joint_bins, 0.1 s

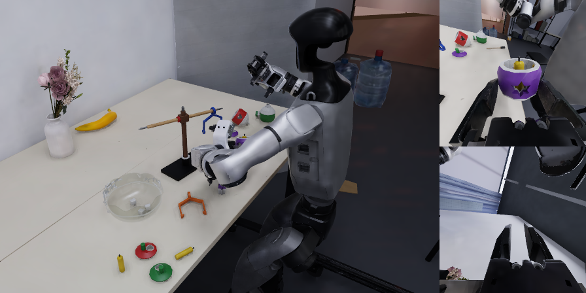R joints -41 -45 6 9 -44 -74 -34, 227 -63 346, -12 80 59, -35 -59 73, 21. L joints -47 70 -68 -8 -66 -5 -59, 187 38 126, -23 -94 -26, -95 15 28, 60. Camera -264 889 718, 46 -72 -52, -84 -54 0

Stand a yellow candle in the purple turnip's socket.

126 126 136 134 145 131 128 62 128 128 128 128 128 128 128 135
